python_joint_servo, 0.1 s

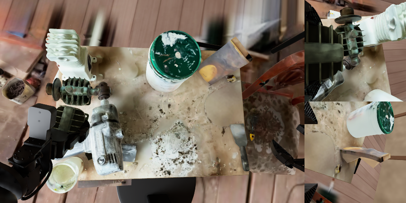R joints -98 -138 121 -153 -59 27 8, 292 -309 255, 71 34 -61, 43 -90 0, 105. L joints -24 116 -55 -135 100 15 15, 339 386 202, 52 -12 -85, -22 -97 1, 88. Camera 288 199 859, 17 -12 -98, -1 -99 12
right.servo_j([-1.714, -2.407, 2.104, -2.672, -1.028, 0.468, 0.133])
right.gripper.move(0.105)
left.servo_j([-0.412, 2.017, -0.965, -2.363, 1.741, 0.259, 0.256])
left.gripper.move(0.088)

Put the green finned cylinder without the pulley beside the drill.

left.servo_j([-0.389, 1.986, -1.047, -2.281, 1.691, 0.195, 0.224])
left.gripper.move(0.048)
